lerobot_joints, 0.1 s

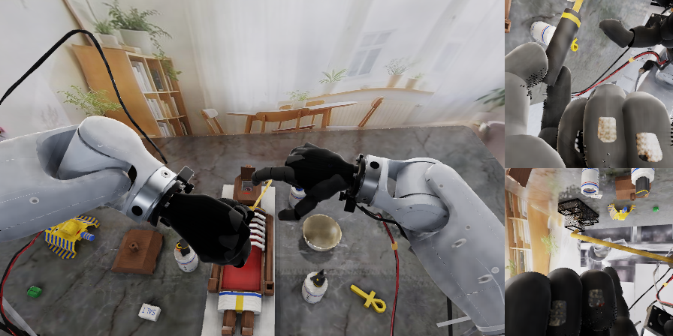R joints -74 -55 72 -100 -43 -47 16, 424 -57 258, -25 68 -68, -75 -59 -31, 61, tips -36 -111 220, -19 -185 209, -6 -114 116, 1 -118 100, 4 -112 83. L joints 15 -37 -4 -110 105 -35 51, 333 11 265, 28 -18 -94, -40 -91 6, 12, tips -6 158 190, 0 165 181, -14 134 98, -5 130 90, 3 129 80. Camera 98 -12 714, 66 -1 -75, -1 -100 0
{"right_j1.pos": -74.3, "right_j2.pos": -54.8, "right_j3.pos": 71.9, "right_j4.pos": -99.7, "right_j5.pos": -42.8, "right_j6.pos": -47.4, "right_j7.pos": 15.6, "right_grip.pos": 65, "right_thumb_x.pos": -36.4, "right_thumb_y.pos": -111.1, "right_thumb_z.pos": 220.4, "right_index_x.pos": -19.1, "right_index_y.pos": -184.6, "right_index_z.pos": 209.3, "right_middle_x.pos": -5.7, "right_middle_y.pos": -114.2, "right_middle_z.pos": 116.1, "right_ring_x.pos": 1.1, "right_ring_y.pos": -117.6, "right_ring_z.pos": 99.7, "right_little_x.pos": 3.9, "right_little_y.pos": -112.4, "right_little_z.pos": 82.8, "left_j1.pos": 15.1, "left_j2.pos": -37.0, "left_j3.pos": -3.8, "left_j4.pos": -110.3, "left_j5.pos": 105.5, "left_j6.pos": -35.1, "left_j7.pos": 50.9, "left_grip.pos": 13, "left_thumb_x.pos": -6.4, "left_thumb_y.pos": 157.7, "left_thumb_z.pos": 190.3, "left_index_x.pos": -0.2, "left_index_y.pos": 165.4, "left_index_z.pos": 181.2, "left_middle_x.pos": -13.6, "left_middle_y.pos": 134.3, "left_middle_z.pos": 98.0, "left_ring_x.pos": -4.9, "left_ring_y.pos": 129.9, "left_ring_z.pos": 90.4, "left_little_x.pos": 3.2, "left_little_y.pos": 128.5, "left_little_z.pos": 80.4}

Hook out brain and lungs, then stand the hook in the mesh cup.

{"right_j1.pos": -73.6, "right_j2.pos": -52.0, "right_j3.pos": 70.1, "right_j4.pos": -103.5, "right_j5.pos": -51.3, "right_j6.pos": -49.9, "right_j7.pos": 9.9, "right_grip.pos": 67, "right_thumb_x.pos": -36.1, "right_thumb_y.pos": -111.3, "right_thumb_z.pos": 220.4, "right_index_x.pos": -18.9, "right_index_y.pos": -184.4, "right_index_z.pos": 209.3, "right_middle_x.pos": -5.8, "right_middle_y.pos": -114.2, "right_middle_z.pos": 115.9, "right_ring_x.pos": 1.1, "right_ring_y.pos": -117.6, "right_ring_z.pos": 99.7, "right_little_x.pos": 3.9, "right_little_y.pos": -112.4, "right_little_z.pos": 82.8, "left_j1.pos": 13.2, "left_j2.pos": -37.2, "left_j3.pos": -1.9, "left_j4.pos": -112.5, "left_j5.pos": 113.0, "left_j6.pos": -33.2, "left_j7.pos": 56.8, "left_grip.pos": 0, "left_thumb_x.pos": -6.8, "left_thumb_y.pos": 157.9, "left_thumb_z.pos": 190.4, "left_index_x.pos": -0.3, "left_index_y.pos": 165.6, "left_index_z.pos": 181.3, "left_middle_x.pos": -13.5, "left_middle_y.pos": 134.3, "left_middle_z.pos": 98.2, "left_ring_x.pos": -4.9, "left_ring_y.pos": 129.9, "left_ring_z.pos": 90.4, "left_little_x.pos": 3.1, "left_little_y.pos": 128.6, "left_little_z.pos": 80.3}
